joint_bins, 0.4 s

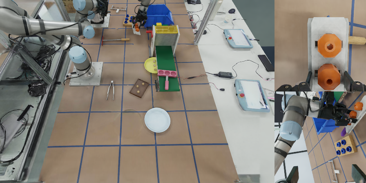R joints 119 -124 147 -175 -67 76, 227 21 365, 52 73 -44, -25 -36 -90, 88. L joints -97 -108 -109 -73 78 80, 428 127 88, -35 -17 -92, -93 -7 36, 54. Camera 427 -1124 998, 0 50 -87, 100 -1 -1

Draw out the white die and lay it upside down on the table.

128 128 128 128 128 128 255 127 128 126 132 129 128 43
